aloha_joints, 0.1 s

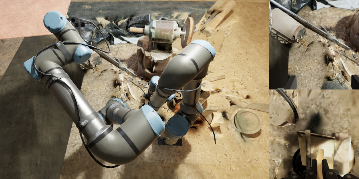R joints -44 -110 -154 -6 92 51, 291 -125 95, 0 0 -100, -9 -100 0, 11. L joints -47 -55 -110 -86 72 41, 379 296 597, 46 -3 -89, -3 -100 1, 87. Camera -197 4 1206, 47 1 -88, 3 -100 1
[-0.818, -0.958, -1.913, -1.501, 1.257, 0.717, 1.00, -0.771, -1.916, -2.688, -0.111, 1.599, 0.887, 0.13]

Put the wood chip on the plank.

[-0.818, -0.958, -1.913, -1.501, 1.257, 0.717, 1.00, -0.775, -2.109, -2.695, 0.085, 1.598, 0.883, 0.00]
